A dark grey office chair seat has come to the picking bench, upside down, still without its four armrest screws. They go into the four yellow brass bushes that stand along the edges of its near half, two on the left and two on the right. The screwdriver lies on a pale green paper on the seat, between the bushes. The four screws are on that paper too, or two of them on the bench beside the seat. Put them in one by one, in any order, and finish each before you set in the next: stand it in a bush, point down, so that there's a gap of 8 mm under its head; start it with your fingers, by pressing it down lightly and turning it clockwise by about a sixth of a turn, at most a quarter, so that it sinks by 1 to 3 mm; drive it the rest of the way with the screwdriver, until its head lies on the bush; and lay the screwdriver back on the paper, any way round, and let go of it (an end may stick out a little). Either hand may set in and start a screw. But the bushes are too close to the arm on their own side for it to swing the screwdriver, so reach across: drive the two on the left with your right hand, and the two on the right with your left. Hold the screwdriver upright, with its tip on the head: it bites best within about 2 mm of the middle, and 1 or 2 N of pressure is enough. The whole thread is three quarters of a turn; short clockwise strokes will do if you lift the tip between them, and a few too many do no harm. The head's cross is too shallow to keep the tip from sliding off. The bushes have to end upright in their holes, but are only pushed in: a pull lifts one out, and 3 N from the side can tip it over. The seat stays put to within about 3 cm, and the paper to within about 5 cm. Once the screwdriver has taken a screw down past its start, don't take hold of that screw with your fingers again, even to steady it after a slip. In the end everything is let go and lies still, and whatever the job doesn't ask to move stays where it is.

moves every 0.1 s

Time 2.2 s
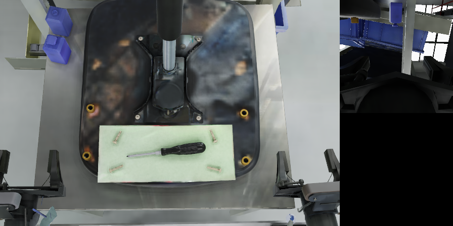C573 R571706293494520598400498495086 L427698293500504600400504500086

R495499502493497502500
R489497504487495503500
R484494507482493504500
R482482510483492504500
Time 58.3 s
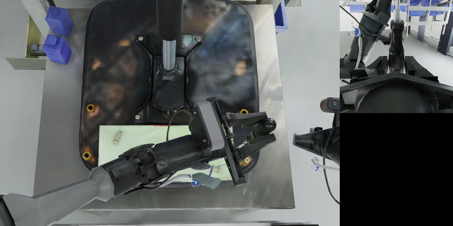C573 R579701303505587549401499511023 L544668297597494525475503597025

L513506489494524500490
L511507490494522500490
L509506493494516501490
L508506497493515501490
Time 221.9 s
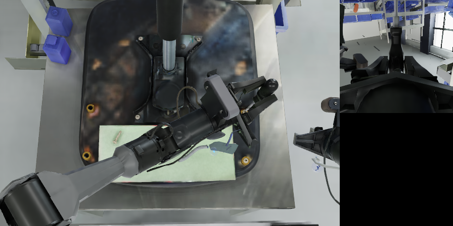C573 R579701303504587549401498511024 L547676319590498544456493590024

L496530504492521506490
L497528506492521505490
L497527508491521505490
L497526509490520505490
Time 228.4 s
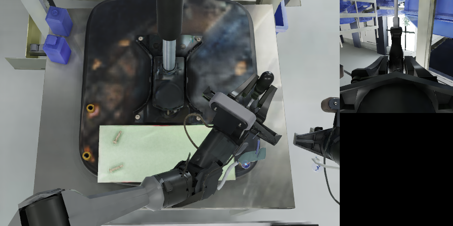C573 R579701303504587549401498511024 L545674322559499581419499559023

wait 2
L499505501
L499510501
L500519500498500501490
L500528500496500503490
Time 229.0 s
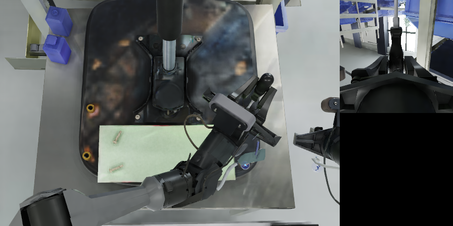C573 R579701303504587549401498511024 L545676321559499580420499559023

L500527500496504503490
L501525499496508504490
L502529498495512505490
L503533498493514507490
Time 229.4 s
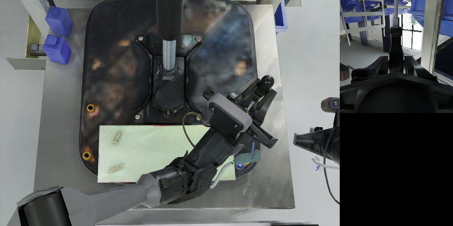C573 R579701303504587549401498511024 L546676321566497575425499566023

L502533498492518508490
L501534498492521508490
L499534499493523508490
L498534500493523508490
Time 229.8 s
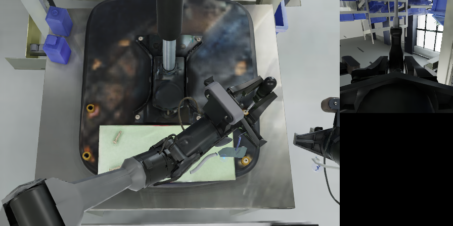C573 R579701303504587549401498511024 L547677320582498557443497582023

L497533501493523508490
L495532503493522508490
L495530504493521507490
L496529506493521506490
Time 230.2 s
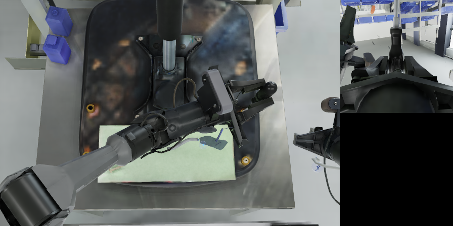C573 R579701303504587549401498511024 L547677317595500530470492595023

L498528506492521504490
L498527507491521504490
L498526509490520504490
L498525510489519504490
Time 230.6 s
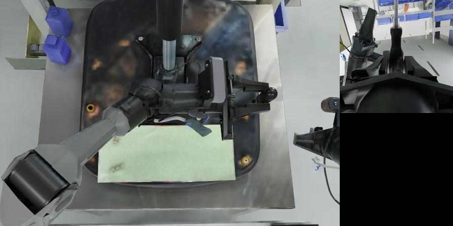C573 R579701303504587549401498511024 L547677315600502499502489599023

L498508511489511500490
L498492512488503495490
L500488517486496496490
L501479520486493494490
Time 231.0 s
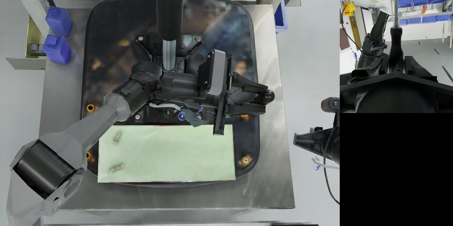C573 R579701303504587549401498511024 L546679314599505486514493599023

L501476521486492494490
L501472522487492494490
L501474521488492493490
L501478520490492493490
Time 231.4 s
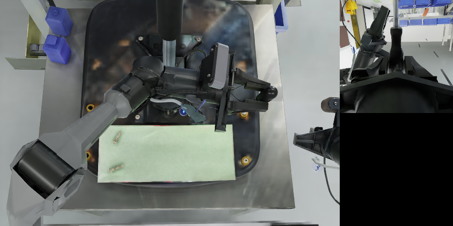C573 R579701303504587549401498511024 L546676315599506485515497599023

L500482519491491493490
L500483519491491493490
L500484519491491492490
L500483519491491492490
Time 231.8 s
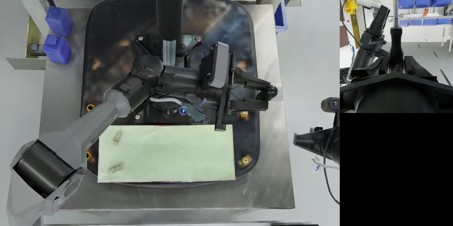C573 R579701303504587549401498511024 L546676315599506485515498599023

L501484518492492493490
L501486515493493494490
L500488510494495494490
L500490506495497495490
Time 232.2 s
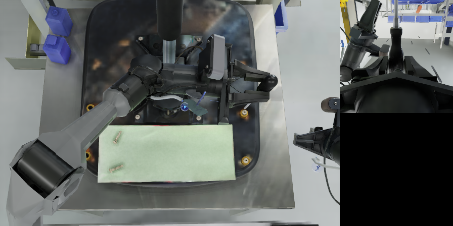C573 R579701303504587549401498511024 L546673319600501492508503600023

L500493503497498496490
L500497501
hold
hold
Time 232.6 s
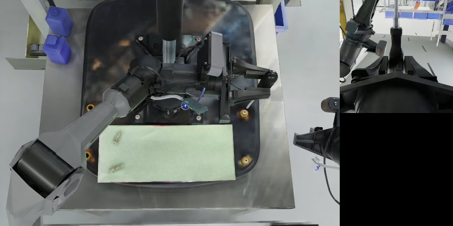C573 R579701303504587549401498511024 L546672320600498494506505600023

hold
hold
hold
L500501499501493500490
